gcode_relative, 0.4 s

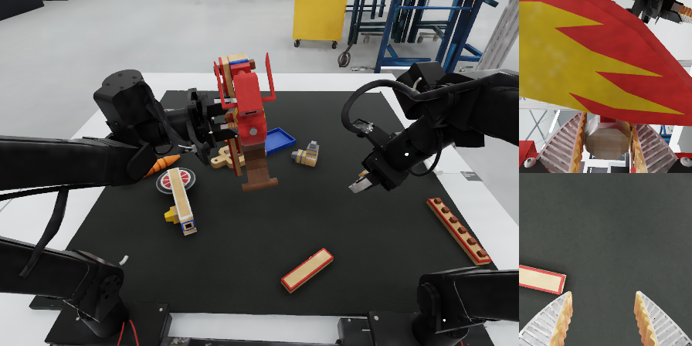R 220 -183 192, 30 37 -88, 79 -62 1, 40. L 233 42 326, 18 -98 10, 6 -9 -99, 26. Camera -195 -3 566, 75 4 -66, 4 -100 -1

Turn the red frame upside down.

T1 G91 G1 X7.6 Y43.8 Z6.8 A18.4 B0.7 C3.3 S39.1
T2 G91 G1 X0.1 Y-0.5 Z0.6 A-0.2 B-0.1 C-0.1 S0.0
